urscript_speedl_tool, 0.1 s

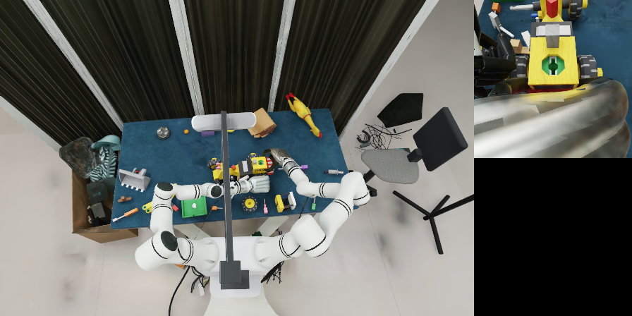R 137 1248 606, -72 69 -8, -11 0 99, 60, tips -8 81 134, -19 132 151, -18 82 83, -33 77 73, -53 77 67. L 101 1316 513, -3 97 26, 99 0 11, 24, tips -5 94 135, 14 116 159, 19 77 104, 39 77 99, 54 76 80. Camera 1356, 0 89 45, 100 0 0

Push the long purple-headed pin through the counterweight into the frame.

speedl(in_tool([-0.016, -0.004, 0.004, -0.01, 0.02, -0.01]), a=5) # right
rq_move(219) # right
set_thumb([0.000, 0.000, 0.000]) # right
set_index([0.000, 0.000, 0.000]) # right
set_middle([0.000, 0.000, 0.000]) # right
set_ring([0.000, 0.000, 0.000]) # right
set_little([0.000, 0.000, 0.000]) # right
speedl(in_tool([0.000, 0.000, 0.000, 0.00, 0.00, 0.00]), a=5) # left
rq_move(255) # left
set_thumb([0.000, 0.000, 0.000]) # left
set_index([0.000, 0.000, 0.000]) # left
set_middle([0.000, 0.000, 0.000]) # left
set_ring([0.000, 0.000, 0.000]) # left
set_little([0.000, 0.000, 0.000]) # left
